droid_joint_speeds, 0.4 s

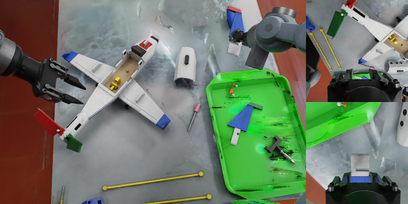R joints -117 -24 60 99 -29 3 -38, 552 -458 86, 52 -17 -84, 58 79 19, 44. L joints -71 -58 114 -80 104 10 -75, 459 92 270, -27 -55 -79, 91 -42 -2, 39. Camera 113 41 900, 38 -16 -91, -38 -92 0

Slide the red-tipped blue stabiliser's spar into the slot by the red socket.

[0.13, 0.40, -0.25, 0.75, -1.19, -0.39, 0.34, 1.00, 0.14, 0.16, -0.08, -0.21, -0.74, -0.57, 0.60, 0.67]
